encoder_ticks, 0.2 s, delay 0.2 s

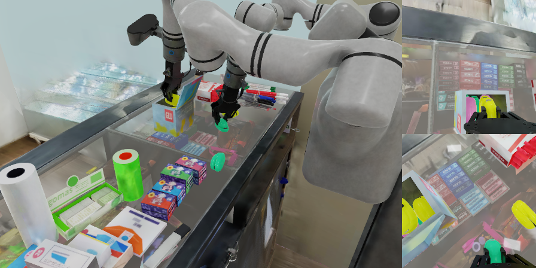R joints 89 88 -128 -89 -105 -101 304, 351 -55 28, 26 -9 -96, -60 -80 -9, 21. L joints -93 -88 106 46 107 91 -224, 485 11 107, 26 -25 -93, -1 -97 26, 20. Camera 9 683 463, 42 -75 -51, -87 -49 0
3056,3053,588,1040,851,897,5502,21,988,1048,3257,2571,3270,3088,-504,20

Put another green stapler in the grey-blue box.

3108,2987,645,1038,916,843,5420,10,1006,1041,3261,2586,3275,3078,-508,13
